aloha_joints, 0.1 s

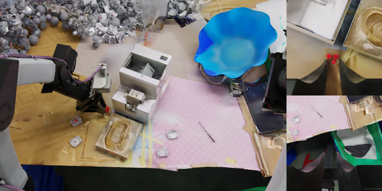R joints -11 86 111 -87 -6 -9, 280 -271 316, 48 1 -88, -1 -100 -1, 19. L joints 3 108 58 -29 50 74, 342 140 19, 17 -76 -62, -97 -23 2, 20. Camera -63 -99 802, 52 14 -84, 26 -97 0
[0.057, 1.889, 1.012, -0.501, 0.881, 1.299, 0.23, -0.191, 1.498, 1.937, -1.511, -0.099, -0.152, 0.22]

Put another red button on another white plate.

[0.057, 1.889, 1.011, -0.498, 0.881, 1.299, 0.01, -0.191, 1.498, 1.937, -1.511, -0.099, -0.152, 0.23]
